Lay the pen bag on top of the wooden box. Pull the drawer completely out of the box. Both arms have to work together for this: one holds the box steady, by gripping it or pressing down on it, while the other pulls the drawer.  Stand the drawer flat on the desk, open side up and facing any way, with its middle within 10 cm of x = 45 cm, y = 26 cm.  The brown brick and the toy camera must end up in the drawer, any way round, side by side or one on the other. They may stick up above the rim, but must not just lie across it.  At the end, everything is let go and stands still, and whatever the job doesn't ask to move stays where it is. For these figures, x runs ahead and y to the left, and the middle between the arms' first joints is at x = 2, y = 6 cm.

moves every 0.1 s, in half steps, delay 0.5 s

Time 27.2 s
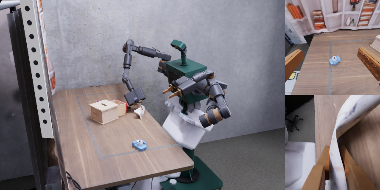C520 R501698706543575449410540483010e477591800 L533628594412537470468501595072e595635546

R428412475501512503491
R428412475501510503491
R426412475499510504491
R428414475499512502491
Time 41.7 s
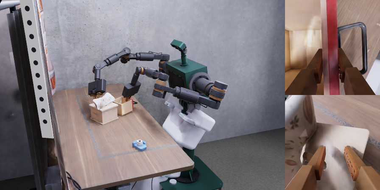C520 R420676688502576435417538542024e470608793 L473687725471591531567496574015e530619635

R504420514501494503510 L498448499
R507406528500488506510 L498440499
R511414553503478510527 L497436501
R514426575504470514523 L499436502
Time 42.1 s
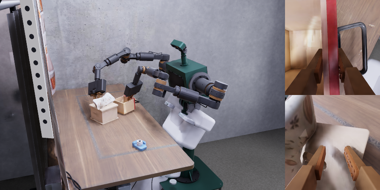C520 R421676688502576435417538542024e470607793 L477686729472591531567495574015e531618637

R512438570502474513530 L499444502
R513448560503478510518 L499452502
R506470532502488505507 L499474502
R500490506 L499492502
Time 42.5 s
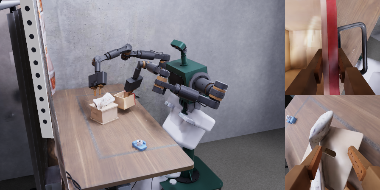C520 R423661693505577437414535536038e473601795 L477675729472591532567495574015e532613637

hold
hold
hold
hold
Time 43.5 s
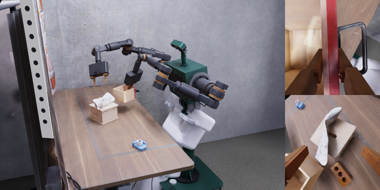C520 R425648707510579440406526520072e475592803 L477664729472591532568495574015e534609638

L546516423501546492490e489574428
L545518412503548492490e494584424
L543522401504550495490e502590420
L542524392506550500490e511596419
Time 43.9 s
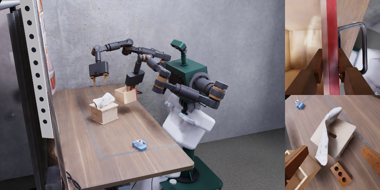C520 R425648707510579440406526520072e475592803 L483666723481592533579495561015e532615632

L542528385508548503490e519600420
L540530383509544503490e527600427
L539534382509540503490e534596433
L537538386507536505490e539590442
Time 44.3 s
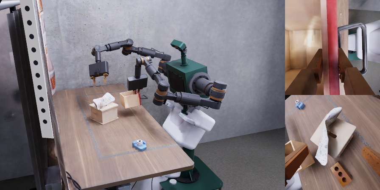C520 R425648707510579440406526520072e475592803 L493669705498593536595491529015e530630617

L537538394506532506490e541580449
L535534406504528506490e540568457
L529530423502520505490e535554467
L523522446503514503490e527540476
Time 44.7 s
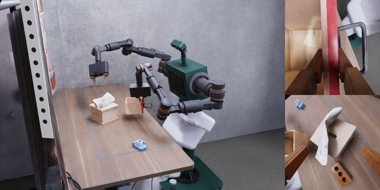C520 R425648707510579440406526520072e475592803 L501675681509591540599493492015e534650601

L515514469502508501490e518522485
L505504487e506508494
hold
hold
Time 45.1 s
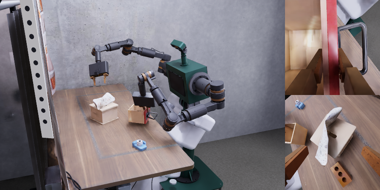C520 R425648707510579440406526520072e475592803 L509683659514591540595498469015e542665591

hold
hold
L500512500
L500524500
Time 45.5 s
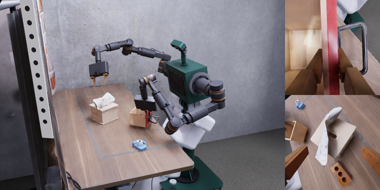C520 R425648707510579440406526520072e475592803 L511685653515591540593500464015e545670588

L502528501
L502522501
L500516500
L500508500502500501520
L500502500502500501520
L500500500500500500515
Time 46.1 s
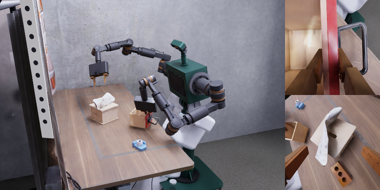C520 R425648707510579440406526520072e475592803 L511688653515591540593500464015e546671588

hold
hold
hold
hold
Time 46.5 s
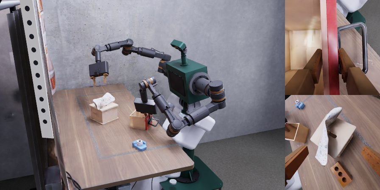C520 R425648707510579440406526520072e475592803 L511690653515590540593501464024e547673588

L496472488500500500519
L491444476500500500519
L487432470499498502530
L487432470499498502520
L493460485500500500511
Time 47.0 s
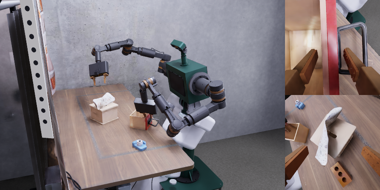C520 R425648707510579440406526520072e475592803 L511690653515590540593501464034e547673588

L497488497
hold
hold
hold
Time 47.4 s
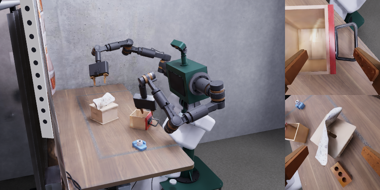C520 R425648707510579440406526520072e475592803 L509680649515590540593501464066e545667587

L488508481496486499500e508502488
L458526426489450496500e528506463
L431548356480412495500e552510435
L428560297477390494500e572512419
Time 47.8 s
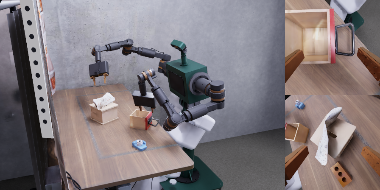C520 R425648707510579440406526520072e475592803 L509676647514590541594501465071e545663585

L449560273476386496500e580510422
L477548291478404497500e573506434
L496530359484440497500e548502459
L503510444494476498500e520500486
L501502492
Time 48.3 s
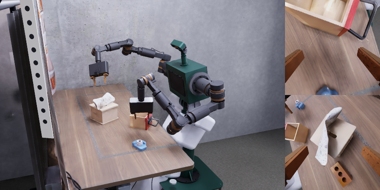C520 R425648707510579440406526520072e475592803 L498683626499594534599497511071e552664577

hold
hold
hold
hold
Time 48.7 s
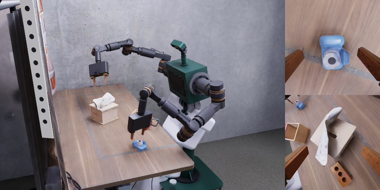C520 R425648707510579440406526520072e475592803 L493691589486598516577500564071e564665566

R501506504499498502500e499502504
R499528515502490505500e494508511
R500554532507478511500e488516515
R502578543509470516500e483522524
R507590553509464518500e481526531
R513598561509458516500e480530533
R516598565509454516500e480532533
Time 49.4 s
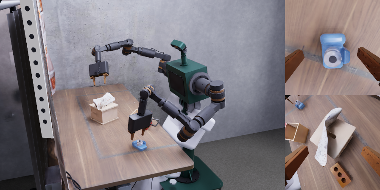C520 R425649707510580440405525518072e474593804 L493691589486598516576500565071e564665565

R519594562507454517500e482530534
R520584558504458514500e486528533
R520570551503462510500e488526528
R516552539504470508500e491520520
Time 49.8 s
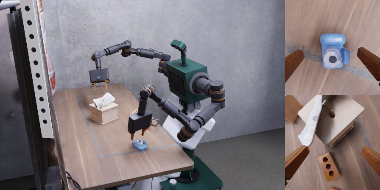C520 R426666717513585449401512495072e471597809 L493691589486598516576500565071e564665565

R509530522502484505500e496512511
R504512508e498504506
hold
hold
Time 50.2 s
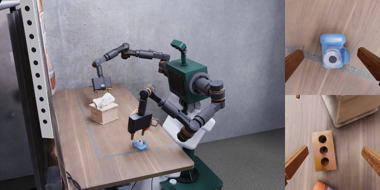C520 R430684730518589458407501462072e468603816 L493691589486598516576500565071e564665565

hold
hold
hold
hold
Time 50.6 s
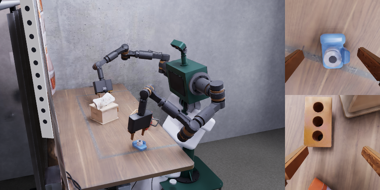C520 R431690734520590462412499453072e466606818 L493691589486598516576500565071e564665565

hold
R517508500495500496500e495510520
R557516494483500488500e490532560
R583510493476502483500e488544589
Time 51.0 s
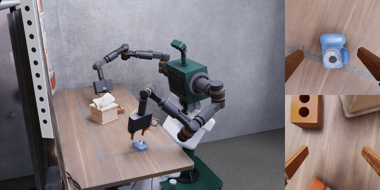C520 R431690734520590462412499453072e466606818 L493691589486598516576500565071e564665565

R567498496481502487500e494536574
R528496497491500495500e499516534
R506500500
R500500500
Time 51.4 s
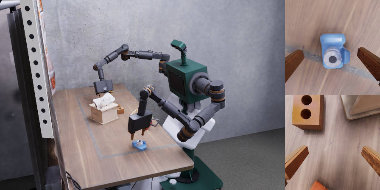C520 R435691733522588458412499452072e466607821 L493691589486598516576500565071e564665565

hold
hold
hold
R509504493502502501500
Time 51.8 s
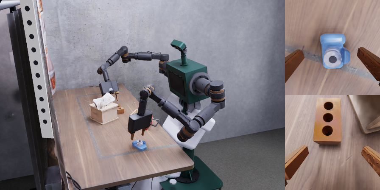C520 R445692732528582450412501453072e464613832 L493691589486598516576500565071e564665565

R516506484505502504500
R521508482507500505500
R515504486505500504500e508468471
R515506486505500504500e509468469
R515512486507500505500
R519514481508498503500
R517512481506500502500
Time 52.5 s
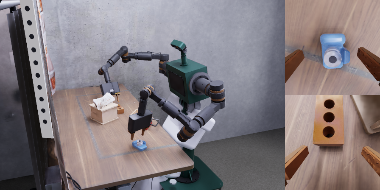C520 R447694731526583451411501454072e465612831 L493691589486598516576500565071e564665565

R517512481505500504500
R515510488
R510514489502500501495
R506520487502500501495
